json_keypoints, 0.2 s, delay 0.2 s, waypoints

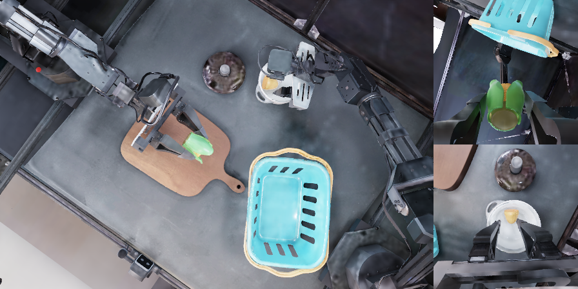R 257 -20 47, -23 43 -87, 90 43 -2, 35. L 4 45 221, -1 -98 -18, 93 6 -36, 46. Camera -18 -21 912, 7 5 -100, 57 -82 0
{"right": {"points": [284.2, -71.8, 151.6, 231.6, -31.9, 47.6, 281.7, -7.9, 46.3]}, "left": {"points": [5.1, 163.0, 242.1, 34.6, 46.8, 208.8, -26.4, 43.1, 232.5]}}

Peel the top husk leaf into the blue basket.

{"right": {"points": [297.5, -83.1, 205.8, 249.0, -39.4, 101.4, 299.3, -16.4, 102.3]}, "left": {"points": [6.8, 162.3, 242.7, 28.0, 46.9, 205.7, -15.8, 41.4, 238.8]}}
